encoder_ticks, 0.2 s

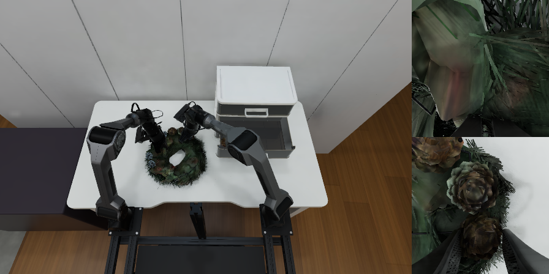R joints 40 131 -105 -3 57 -8, 370 31 84, 13 12 -98, 79 -61 3, 36. L joints -13 119 -72 -21 57 -100, 317 153 51, -22 -33 -92, 96 9 -27, 2. Camera -184 -22 1040, 49 -2 -87, -2 -100 1
2506,3539,857,2019,2698,1952,36,1895,3407,1231,1810,2691,907,2

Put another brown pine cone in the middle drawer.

2506,3525,829,2020,2741,1949,0,1899,3437,1256,1832,2673,909,3
